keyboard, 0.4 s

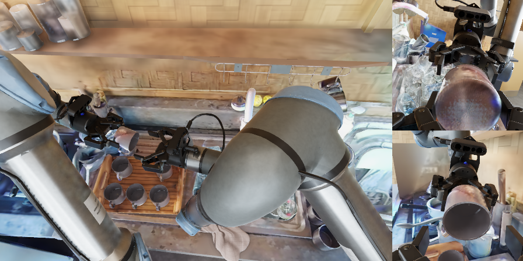R -205 625 394, -93 11 36, 36 0 93, 87. L -267 624 420, 92 15 -36, -33 -17 -93, 67. Camera 870, -4 82 58, 100 5 0

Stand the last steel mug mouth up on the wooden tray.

R> a46 f2 w18 L> f1 x31
